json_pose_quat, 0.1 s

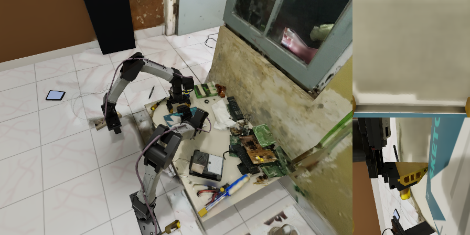R 361 46 96, 2 87 -49, -2 -49 -87, 94. L 405 158 13, -2 -25 -97, 100 -9 0, 88. Camera 55 -517 938, 26 54 -80, 90 -44 0
{"right": {"position": [0.361, 0.046, 0.096], "rotation": [0.506, -0.862, 0.014, -0.004], "gripper": 0.094}, "left": {"position": [0.405, 0.158, 0.013], "rotation": [0.084, 0.733, 0.669, -0.092], "gripper": 0.088}}

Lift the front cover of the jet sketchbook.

{"right": {"position": [0.368, 0.035, 0.085], "rotation": [0.485, -0.873, 0.045, -0.013]}, "left": {"position": [0.402, 0.158, 0.012], "rotation": [0.080, 0.734, 0.668, -0.093]}}
